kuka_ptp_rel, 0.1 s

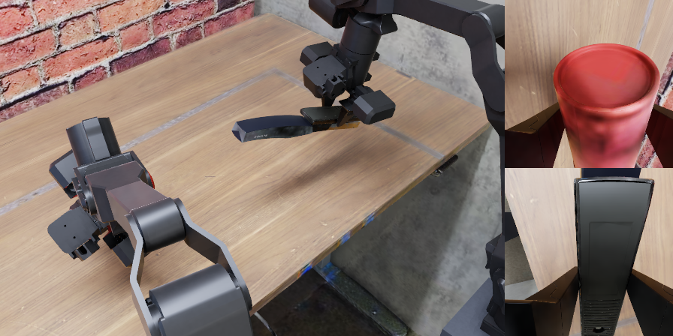R joints -9 110 105 -75 -5 -87, 398 -300 166, 17 5 -98, 97 -21 16, 33. L joints -16 120 90 -17 -2 -109, 536 97 104, 66 -16 -73, 75 12 65, 55. Camera -78 359 724, 55 -53 -65, -69 -72 0

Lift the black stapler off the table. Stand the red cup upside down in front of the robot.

R: PTP_REL {A1 0.56, A2 -0.82, A3 -0.72, A4 0.27, A5 -0.23, A6 1.55}
R: GRIP(0.0)
L: PTP_REL {A1 -0.25, A2 -0.86, A3 -1.44, A4 1.39, A5 0.26, A6 3.92}
L: GRIP(14.2)
